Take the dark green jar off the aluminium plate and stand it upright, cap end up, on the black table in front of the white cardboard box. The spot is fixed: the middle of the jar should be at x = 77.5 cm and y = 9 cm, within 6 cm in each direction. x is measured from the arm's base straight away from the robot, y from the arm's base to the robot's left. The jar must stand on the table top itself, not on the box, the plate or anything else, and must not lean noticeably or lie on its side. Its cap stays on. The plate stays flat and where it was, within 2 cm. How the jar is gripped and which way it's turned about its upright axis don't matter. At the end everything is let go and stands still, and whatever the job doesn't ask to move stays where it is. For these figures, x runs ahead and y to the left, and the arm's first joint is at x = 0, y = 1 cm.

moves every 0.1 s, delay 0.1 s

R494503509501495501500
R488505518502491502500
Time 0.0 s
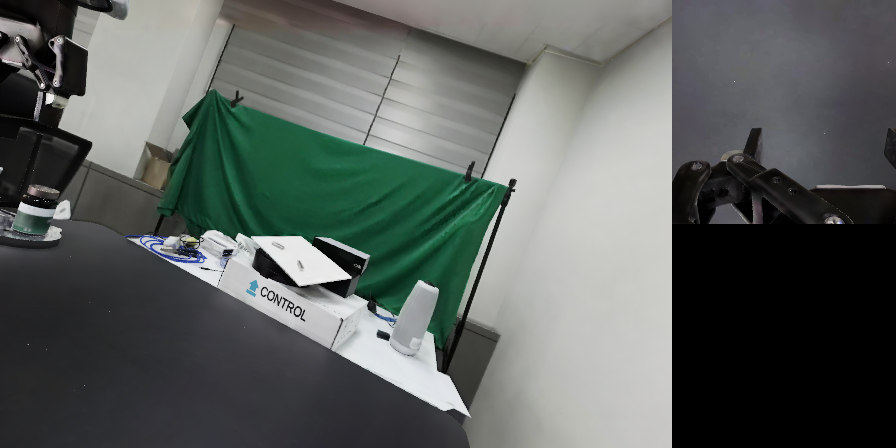C501 R393514343513599505402512514084e393403229

R480509530503485504500
R474512538504481506500
R477510533503483505500
R475511535502483506500
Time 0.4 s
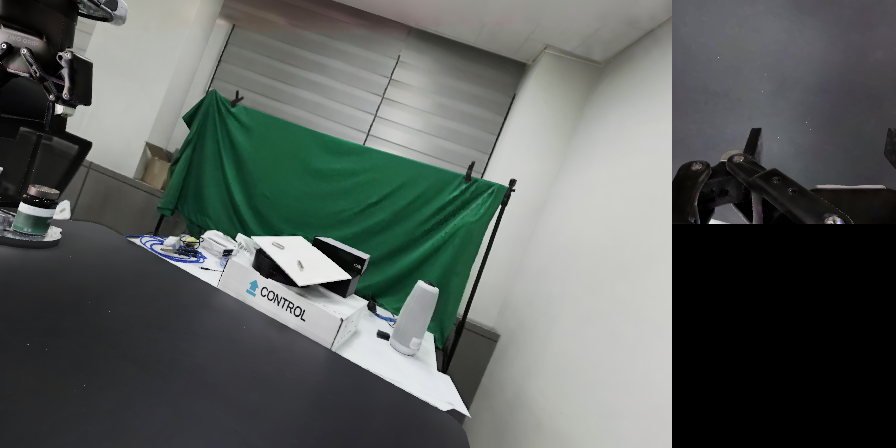C501 R389516350510599510401510501084e394402234

R474510538502482507500
R476507535502484507500
R474508537503483507500
R472509540503481507500
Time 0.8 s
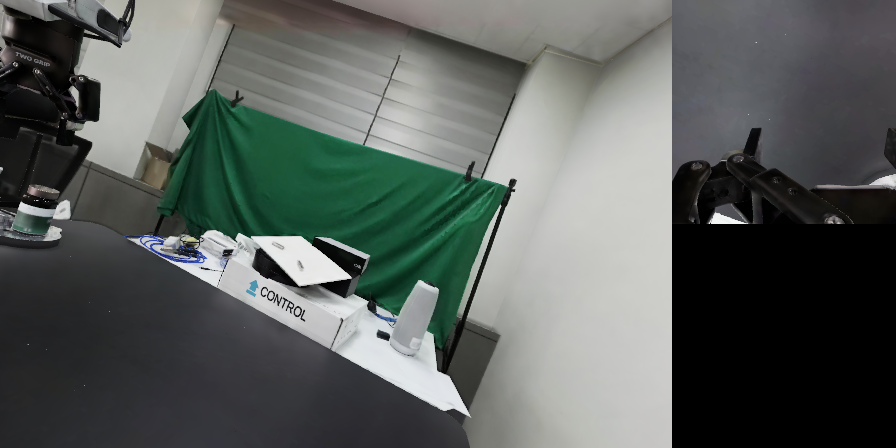C501 R383519359504599514401506484084e395401244

R475508535503483506500
R473509537503482507500
R472510540504481507500
R476508535503484506500
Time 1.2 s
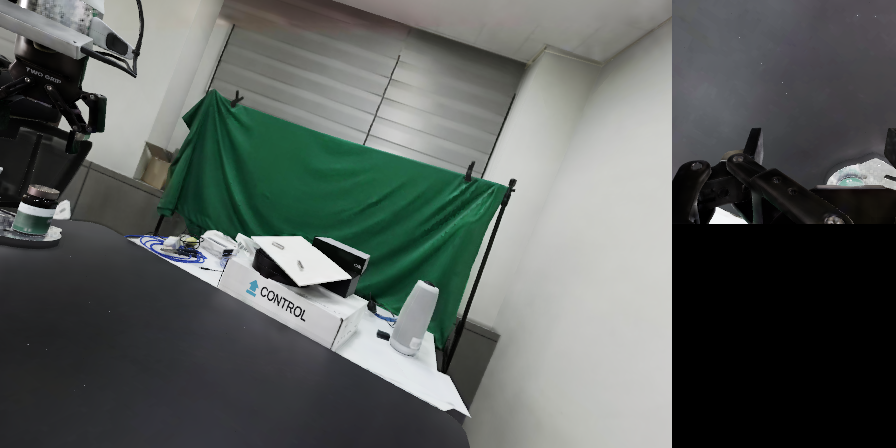C501 R376522368496598517406502467084e397401255

R475510538503483506500
R473510540504482507500
R476508537504484506500
R475509539504483506500
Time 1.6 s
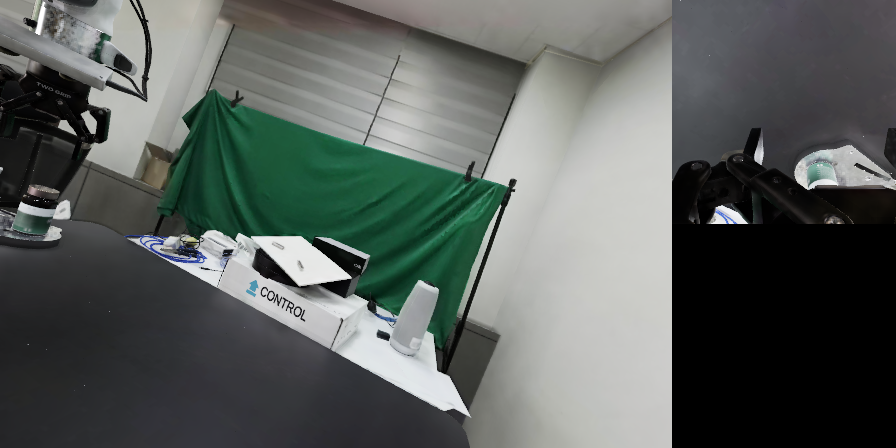C501 R370525377488597519413499451084e397402265

R473510541504482506500
R476508537504484506500
R474509539504483506500
R472510541505481507500
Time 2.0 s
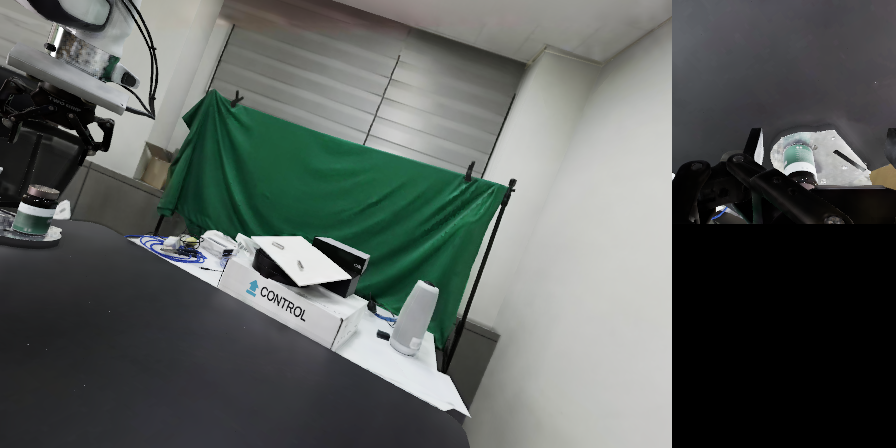C501 R364528387480596520423497437084e396405276

R474508537504484506500
R473509540504483506500
R473510542505482507500
R476508537504484507500
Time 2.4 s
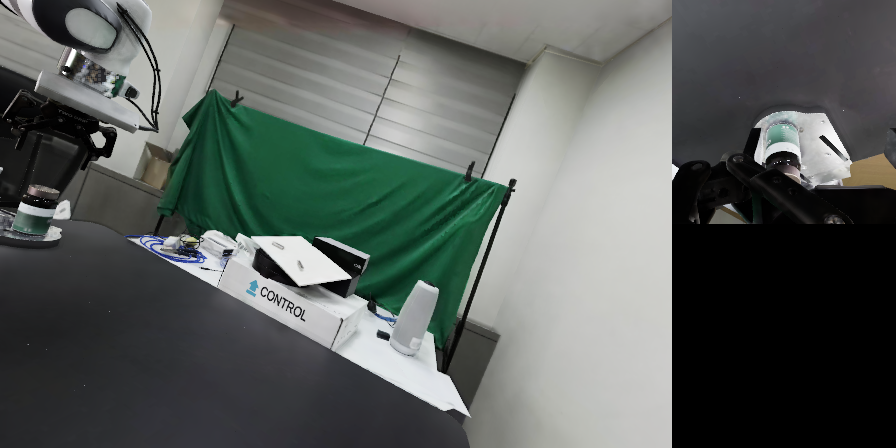C501 R357531396473594520435497424084e396410286

R475509538503483507500
R474509539503481507500
R475506535503483507500
R474506536503483508500
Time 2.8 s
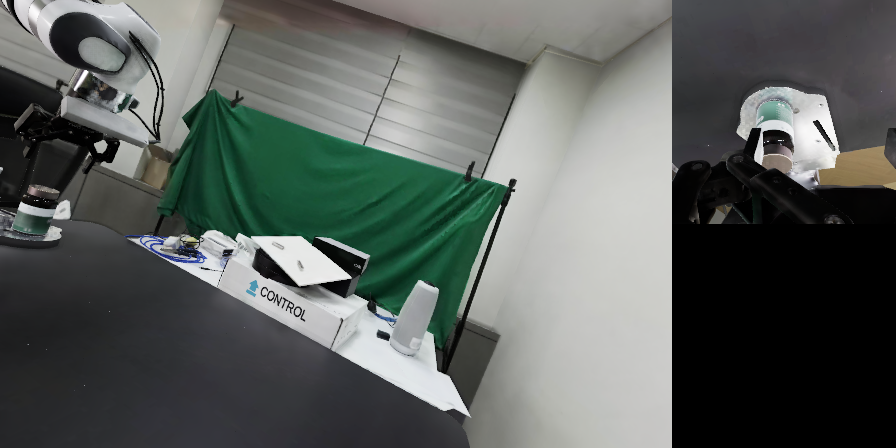C501 R351534406466592518450498414084e397416296

R476506535502484508500
R477505533502485507500
R481503527502488507500
R483503524502489506500
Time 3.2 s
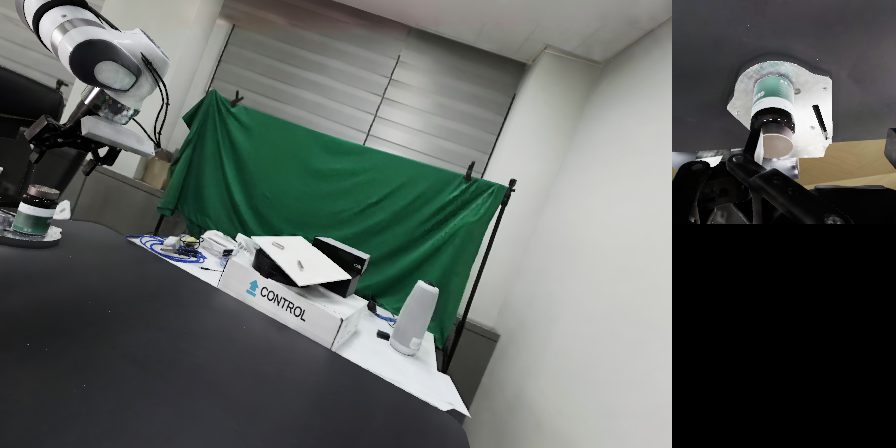C501 R345537414459590515463499407084e398423304

R485502519501490505500
R487500517501491504500
R489499515501492504500
R491499513501493503500
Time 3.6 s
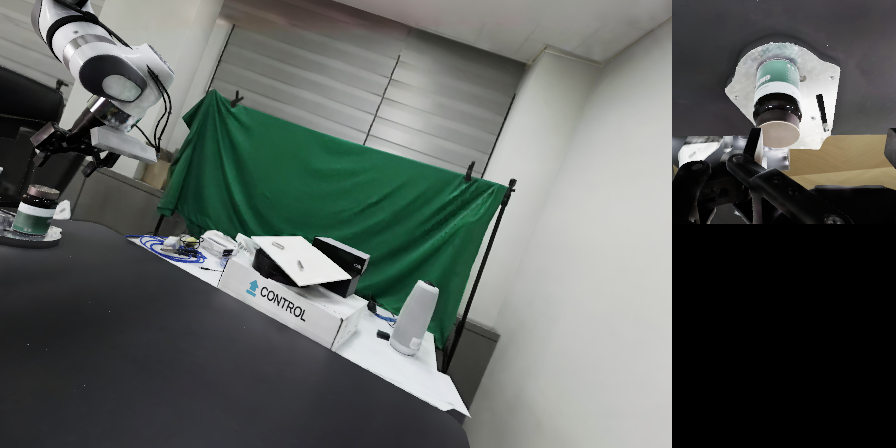C501 R341538419455588513471499404084e398428309

R492500512501493503500
R493500511501493503500
R493500511501493502500
R495500509500495502500
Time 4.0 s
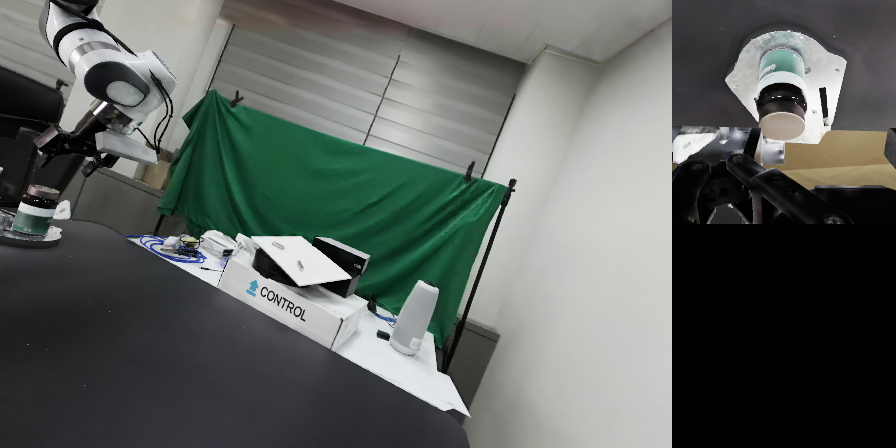C501 R339539422453587512476500403084e398431312

R497499507500496501500
R498499504500497501500
R499498503500497501500
R499498501500497501500
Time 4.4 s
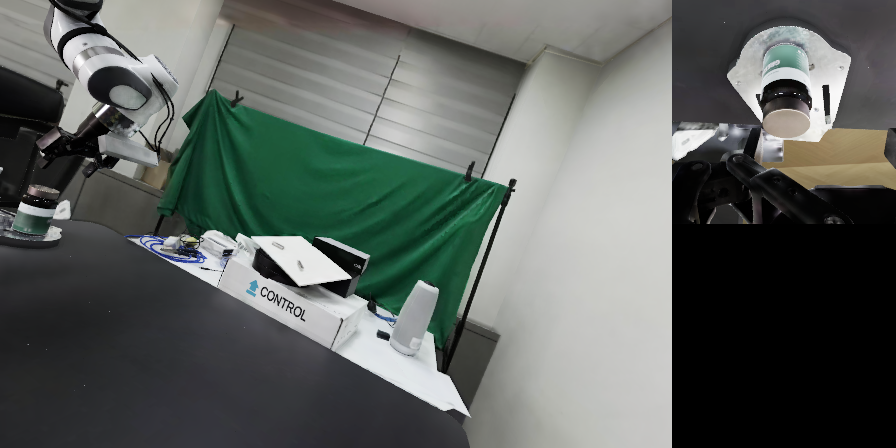C501 R338539424452587511477500403084e399432313

R499498501500497501500
R500498501
hold
hold
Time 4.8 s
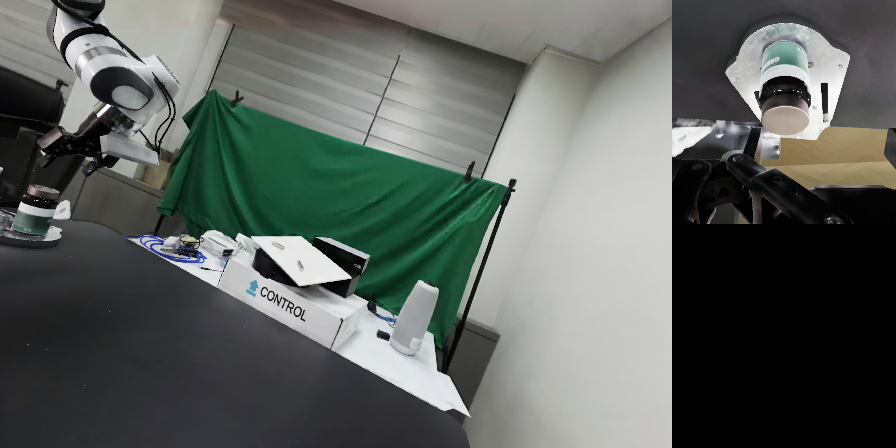C501 R338539424451587510479500402084e399433314

hold
hold
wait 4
R495509509
R489517517
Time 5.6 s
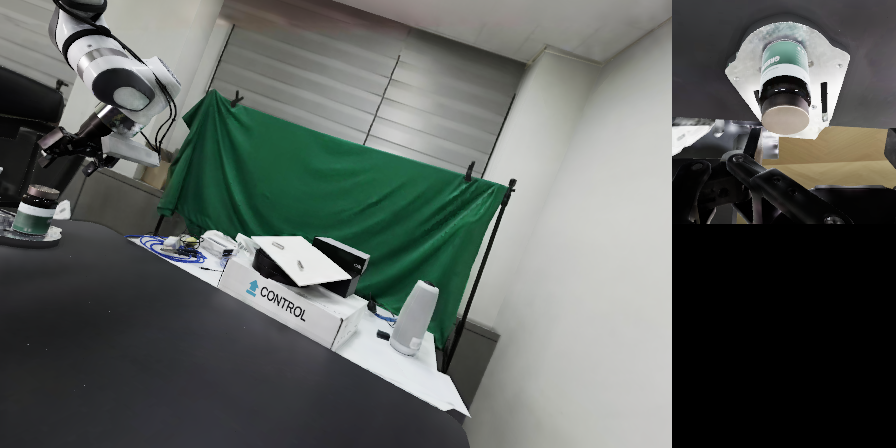C501 R338539424451586510480500402084e399434314

R483526523
R479532525
R477536523
R478536519
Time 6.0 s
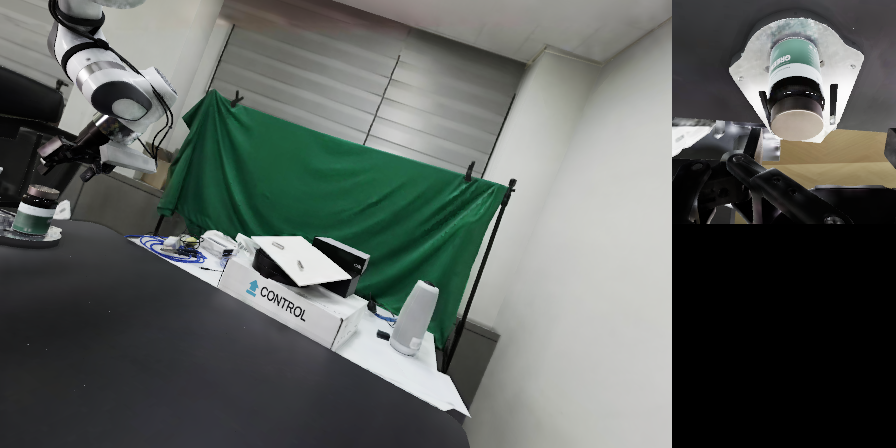C501 R334545428450586510482500402084e398440318

R480534515499503499500
R481531513500503498500
R483528512500503498500
R484526511501503498500
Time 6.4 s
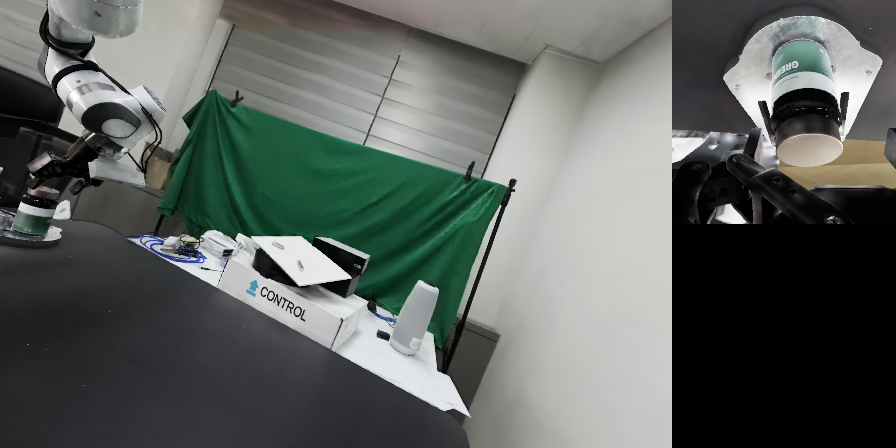C501 R328555431450586508483499402084e395450323

R488519510501503499500
R490516510501504499500
R491514509501504499500
R492513509501503498500
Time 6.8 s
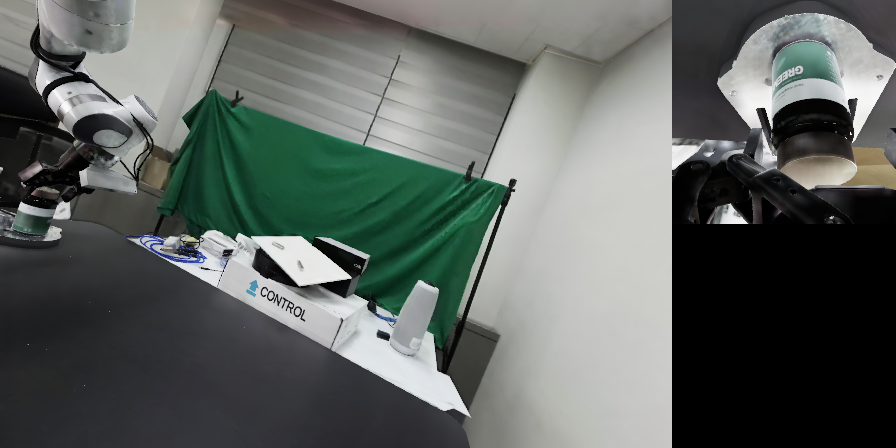C501 R325561432449586507483498402084e393456325

R493511508501503498500
R493510507501503498500
R493510506501503498500
R493510506501503498500
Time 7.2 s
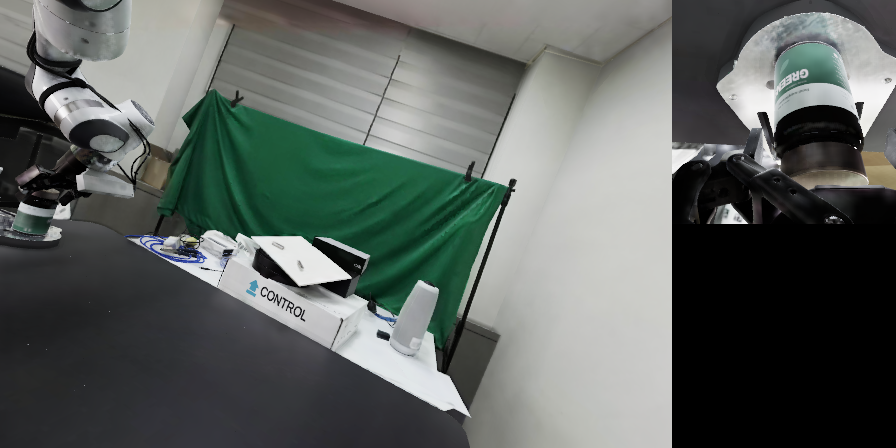C501 R323564433450586507483498402084e391459326

R493510506501503498500
R494509506501504498500
R495507506501504498500
R496505506502503498500
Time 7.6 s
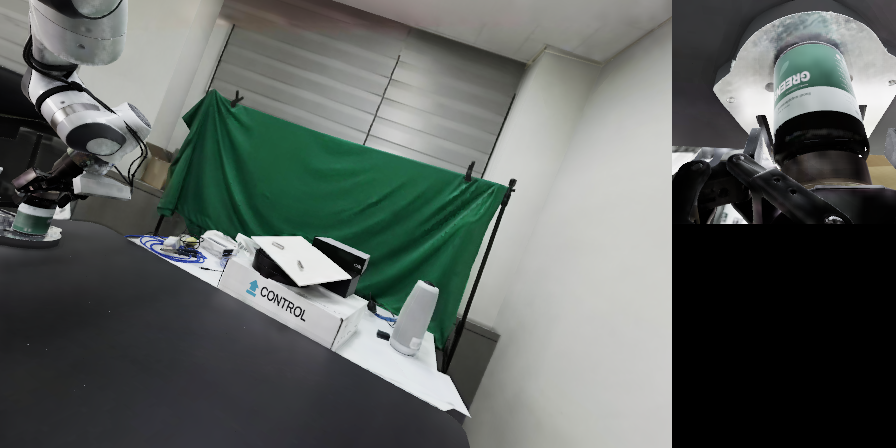C501 R322566433450586507483498402084e391461327

R497503505502503498500
R498502505501503498500
R498502504501503498500
R498502504501503498500
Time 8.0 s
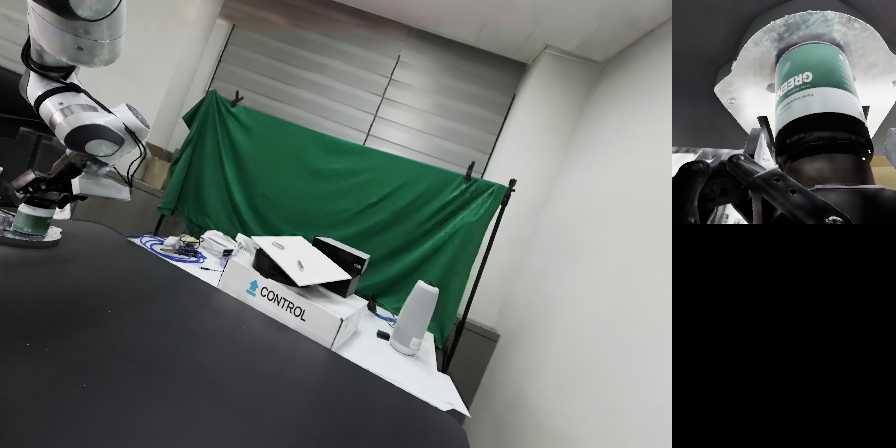C501 R321567433450586508482499402084e390461327

R498502503501502499500
R498502502
hold
hold
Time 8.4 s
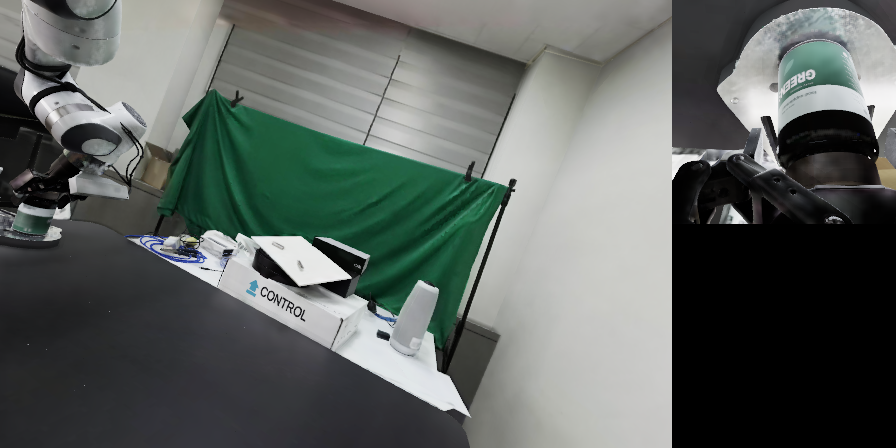C501 R321567434451587509481500402084e389462327

hold
hold
hold
hold
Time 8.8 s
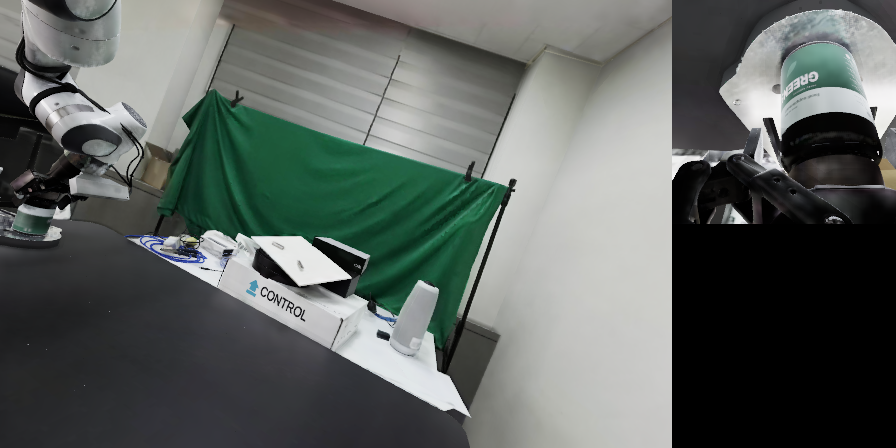C501 R321568434451587510480500402084e389462327

hold
R500499499500500500472
R500499499500500500472
R500499499500500500472
R500499499500500500488
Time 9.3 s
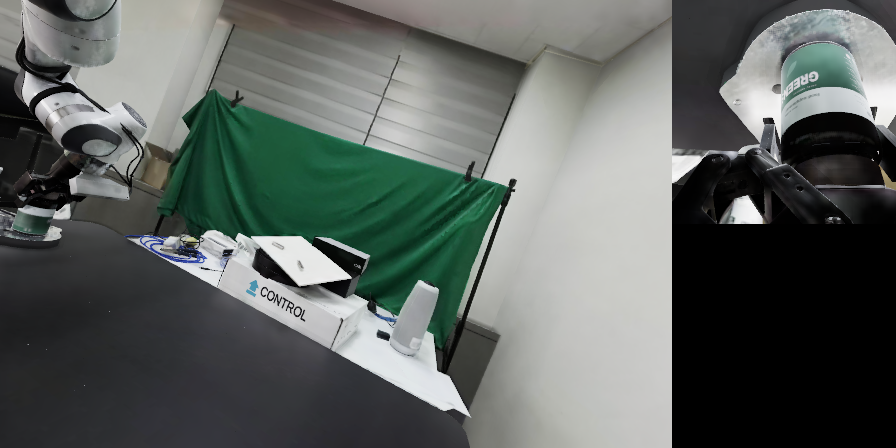C501 R321567434451587510480500402066e389462327

R500499499500500500491
R500499499500500500491
R500499499500500500491
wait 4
R500490499
R500481499
R508468500
R515456500
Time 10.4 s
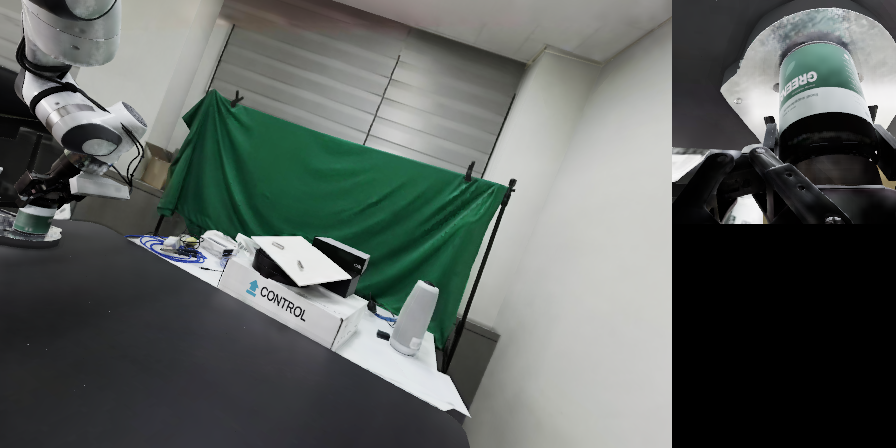C501 R321566435451587510480500402065e389461326

R515462497
R512473492
R507485489
R503493488497499500490
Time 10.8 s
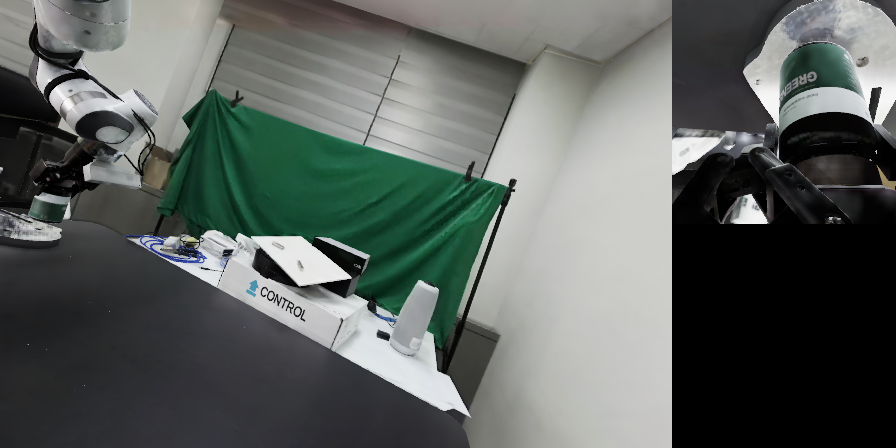C501 R324557437451586513479502402065e391456325

R500496489
R500495492
R501494496
R502494499
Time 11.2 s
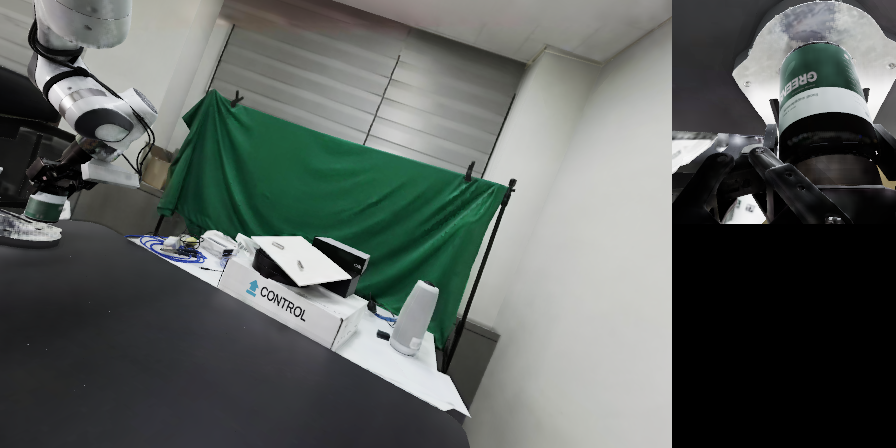C501 R324557435451587510480500402065e391455325

R502496500
hold
hold
R499502501
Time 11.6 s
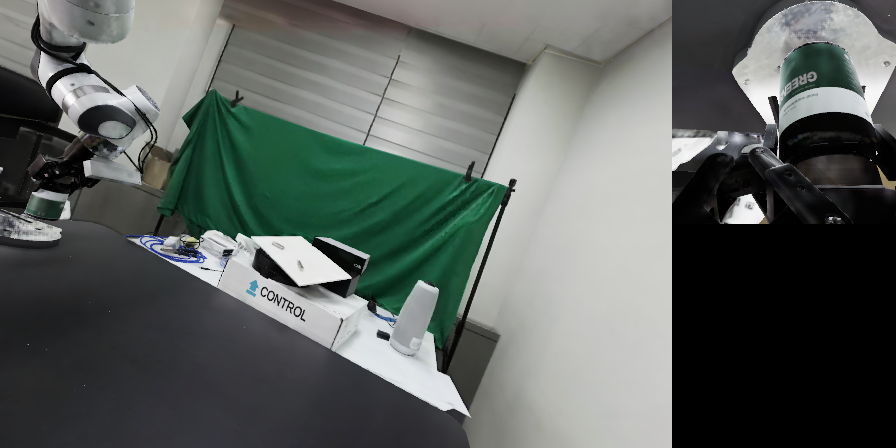C501 R325556434451587510480500402065e392453324

R499502501
R499501502
R499501502
R499501502
R499501502
R499501502
R499501502
R499501502
R499501502
R499501502
R499501502
R499501502
R499501502
R499500502
R499500502
R513500504501502500490
R527501505501505500490
R542502505501507500490
R551503503500508500490
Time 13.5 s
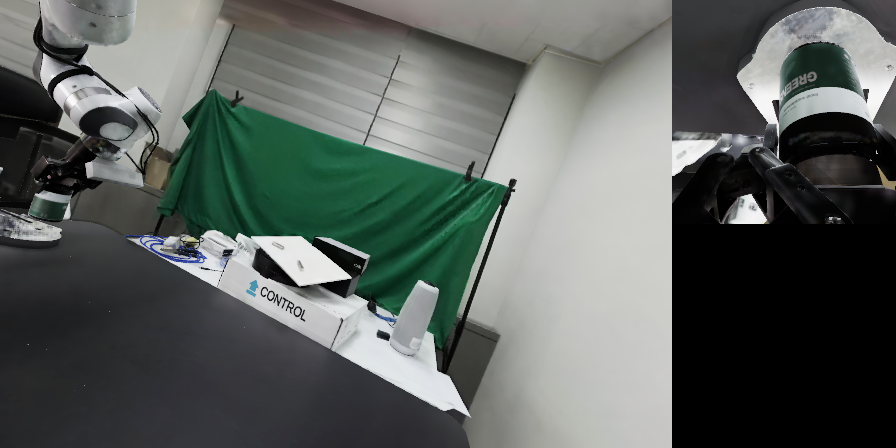C501 R328556436452587511478500402065e393453324

R549502498499508500490
R547499495499507501490
R545496493500507501490
R546495492500507501490
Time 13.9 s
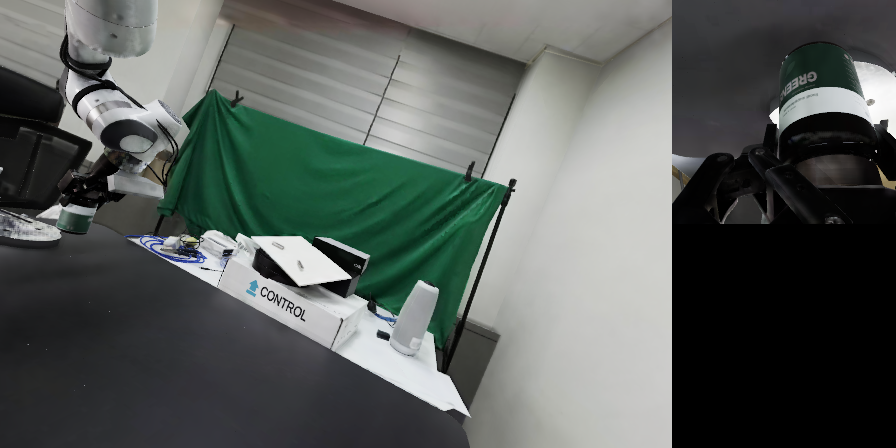C501 R343559439453587515470500405065e399453325

R534494490500505501490
R535494490500505501490
R538494491500506501490
R543495492500507501490
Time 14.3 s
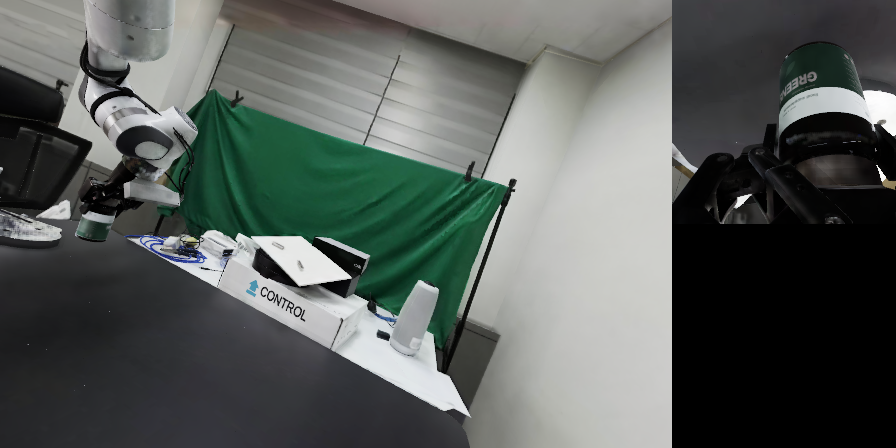C501 R355559440455587518463500407065e404451324

R536495491500505501490
R539495491500505501490
R540495491501505501490
R545496492501506501490
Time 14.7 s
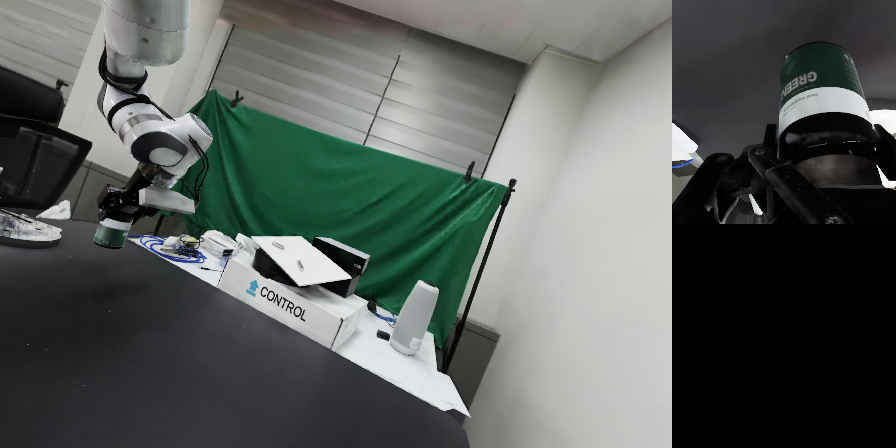C501 R366559441456587521456499410065e408450323

R536495491501505501490
R538496491501505501490
R539495491501506501490
R544495492501506500490
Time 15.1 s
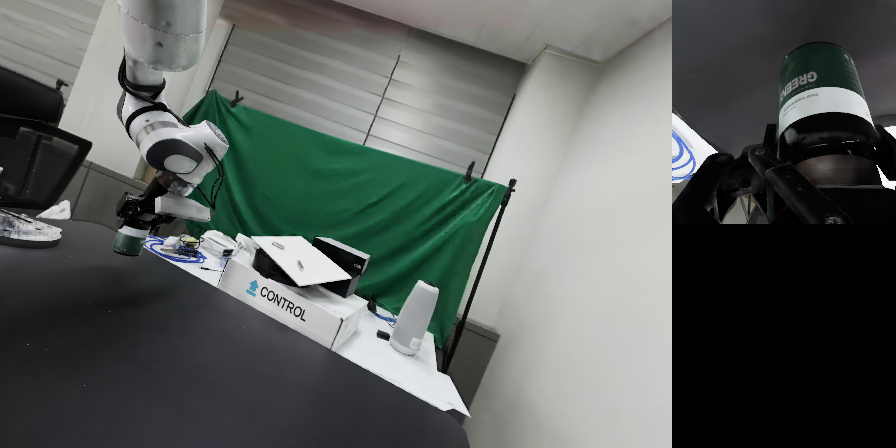C501 R378560442457587524451500413065e413449322

R535495491500505500490
R538495492500505500490
R540496492500506500490
R545496493500507500490
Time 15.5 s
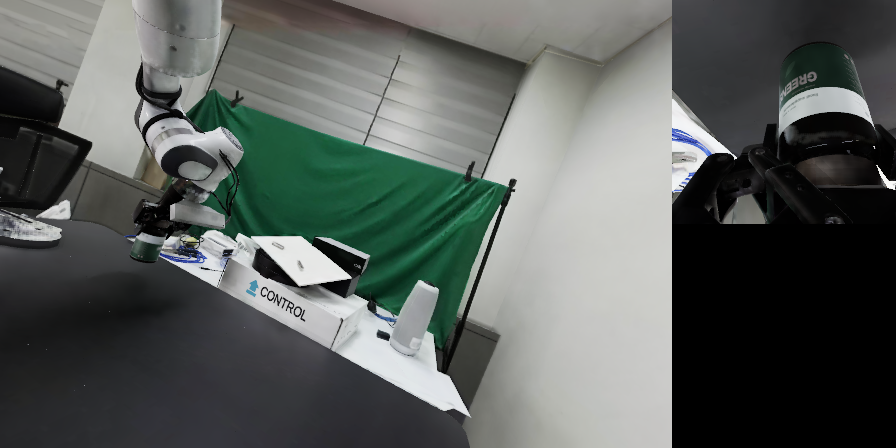C501 R389560443459587527445500416065e417449322

R536496492500505500490
R538495493501506501490
R540495494501506501490
R545496495501507501490
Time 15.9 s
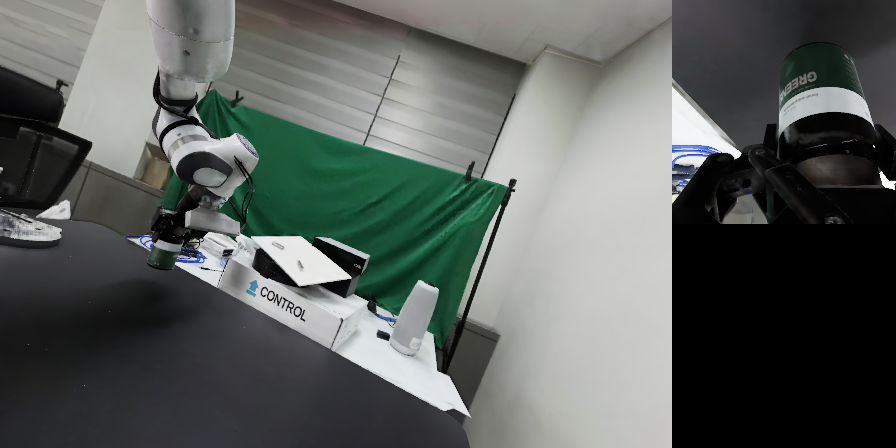C501 R401561444461587529440500420065e421449321

R535497495501505500490
R535502496501503500490
R533506498501502500490
R530508499
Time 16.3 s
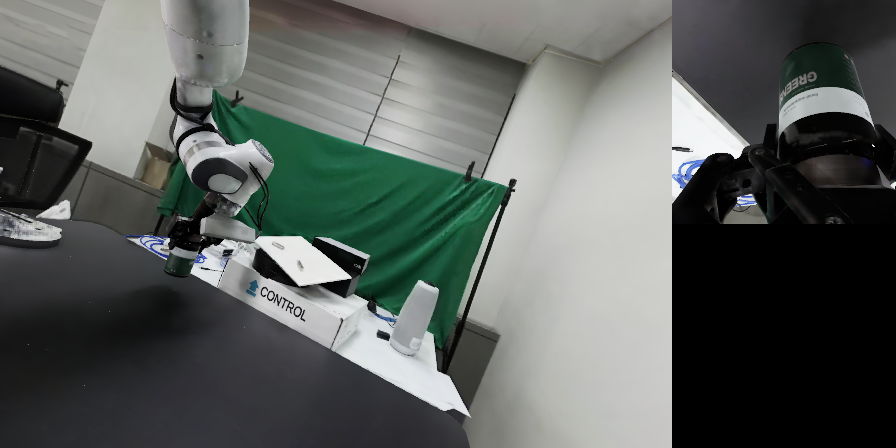C501 R413561443463587532435500424065e425449320

R525515501
R518519501
R513521502
R508516502
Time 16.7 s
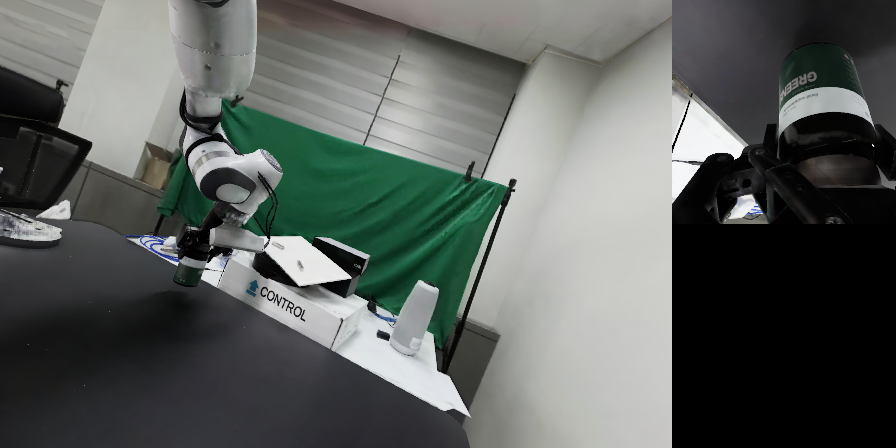C501 R420565443464588532434500425065e427452320

R505513502
R504510502
R504509502
R503509502
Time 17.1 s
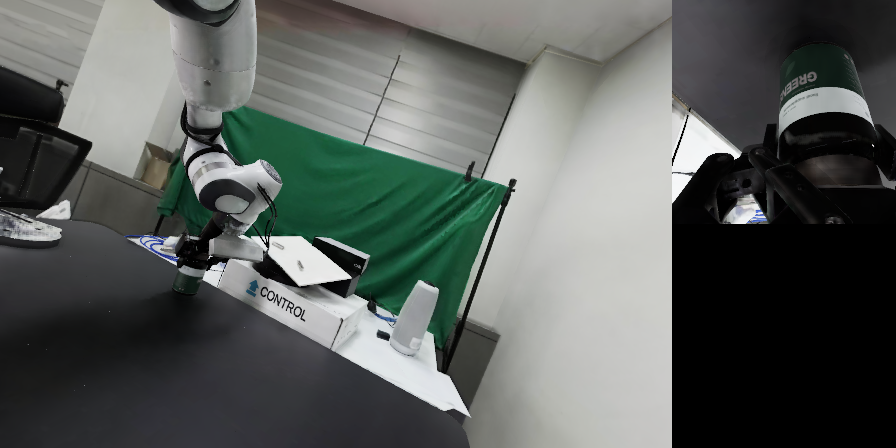C501 R421570443463587532434499425065e428455321

R503506501
R503506501
R503507501
R503507502
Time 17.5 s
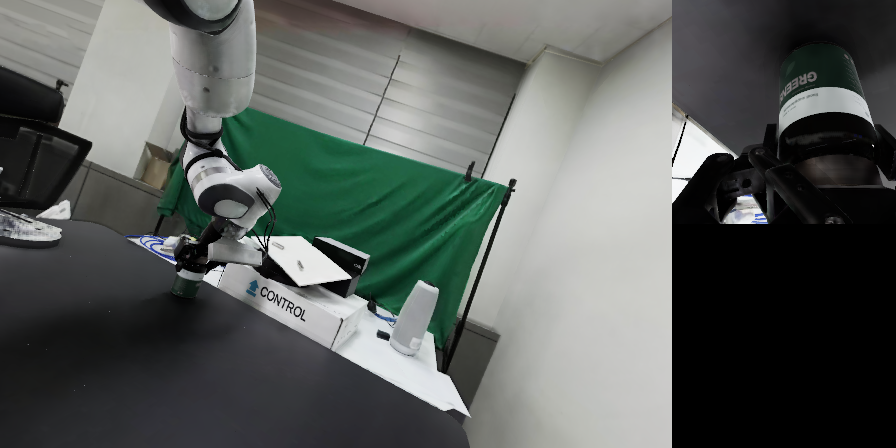C501 R421572443463587531434499425065e428457322

R503505502
R503503502
R502503501
R502503501
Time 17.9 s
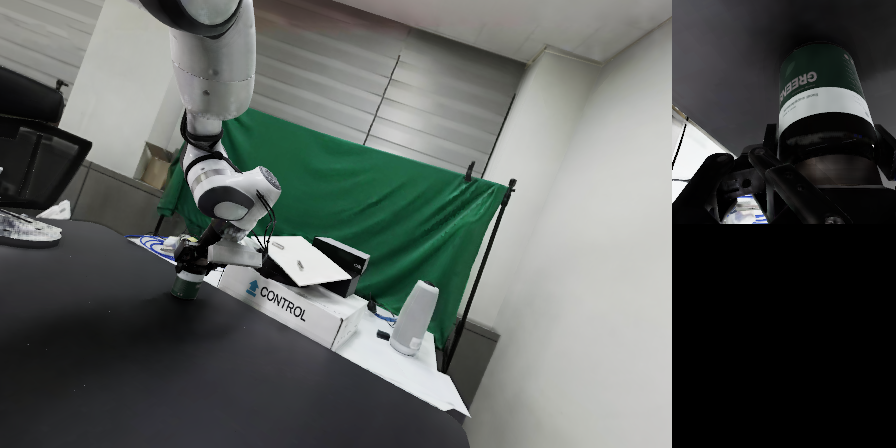C501 R421573443463587532434499425065e428458322

R502503501
R502503501
R501503500
R501503499
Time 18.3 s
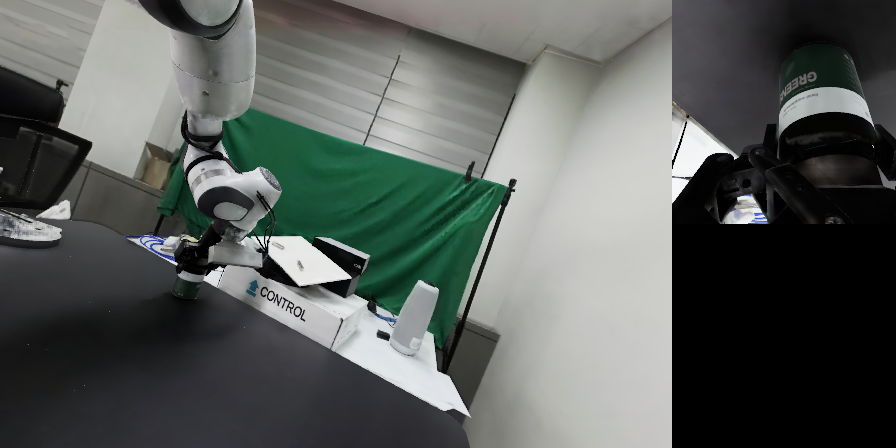C501 R421573443462587532435500424065e428458322

R501503499
R501503499
R501503499500501500520
R501503499500500500520
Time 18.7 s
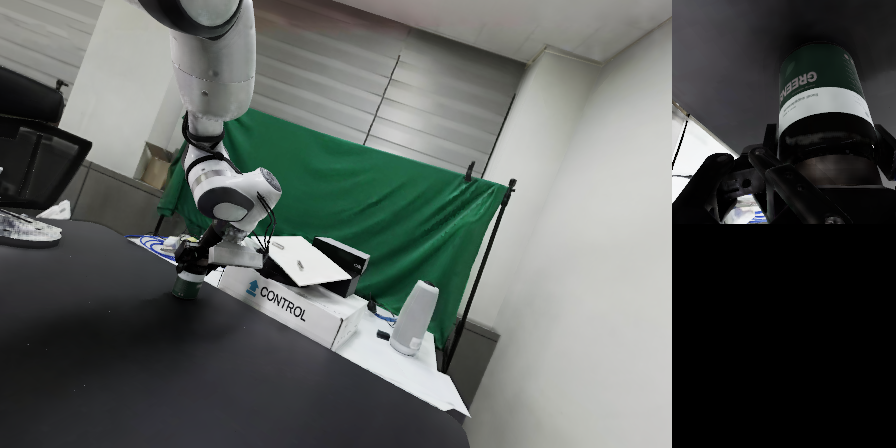C501 R421573444462587533435500424065e428458322

R501503499500500500520
R500501498499500500510
R499498499
R499495501
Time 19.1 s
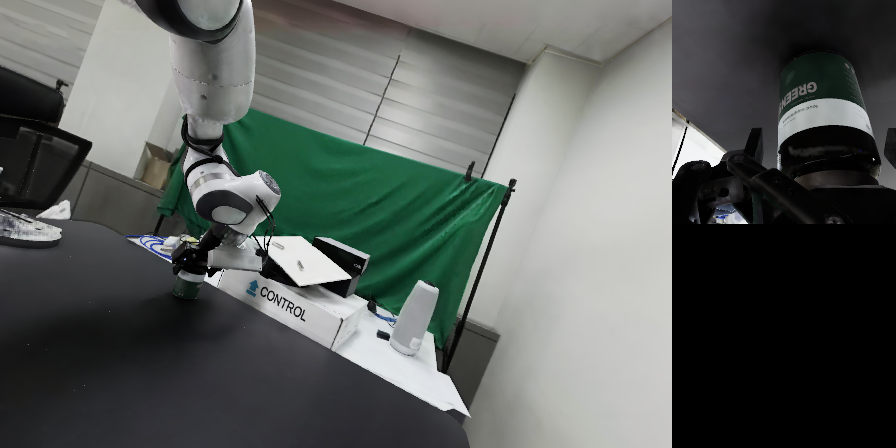C501 R422575443462587533435500424084e429459322

R499495501
R498496500
R498497498
R497498497
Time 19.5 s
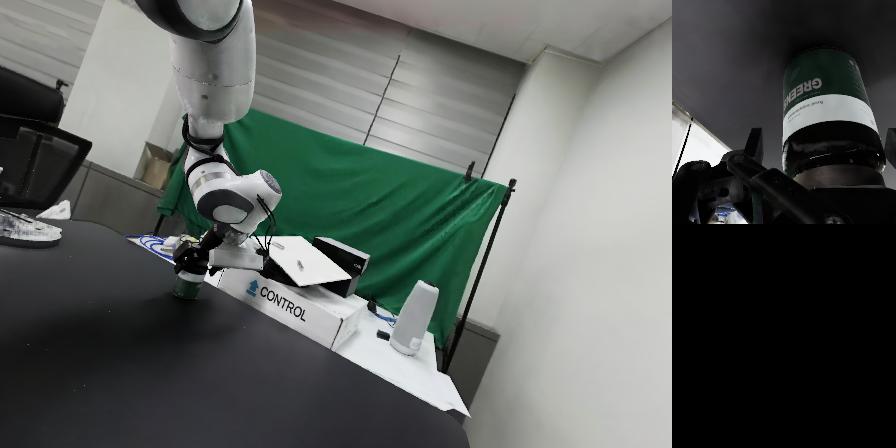C501 R422574444463587533434501424084e429459322

R498499497
R502489494
R508479490
R516463484
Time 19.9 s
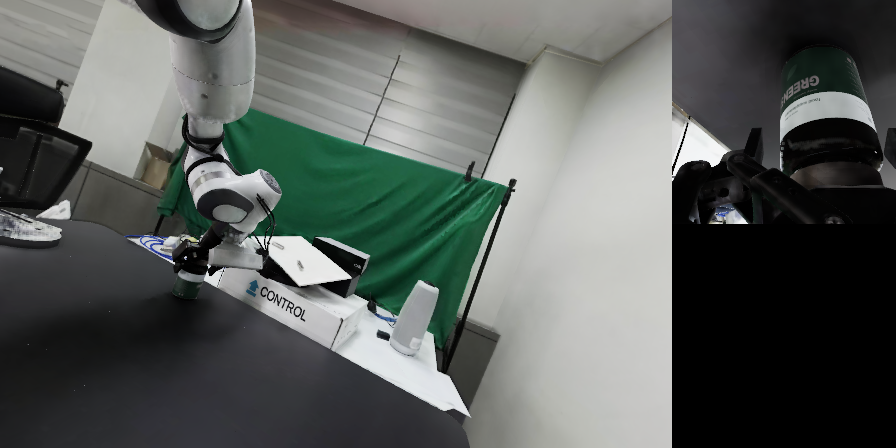C501 R422573444462586533435501424084e429458322

R522451476
R526442468
R527437462
R517454467
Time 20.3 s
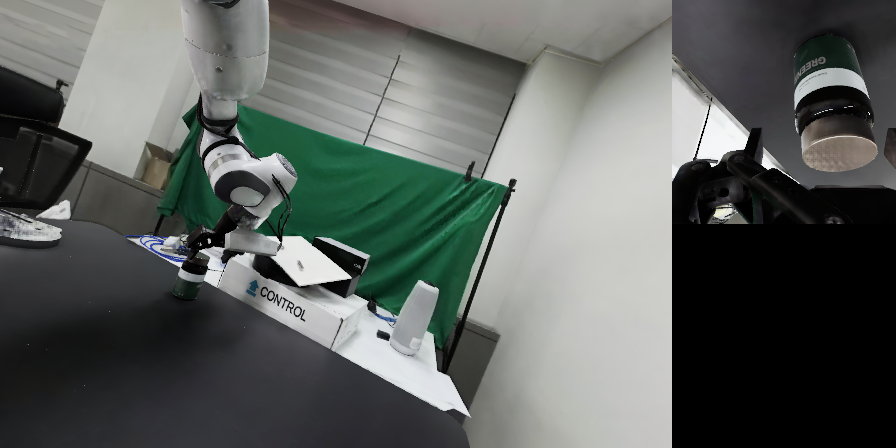C501 R429560442463587534435501424084e430450318

R506474474
R497493481
R493504487
R494507491
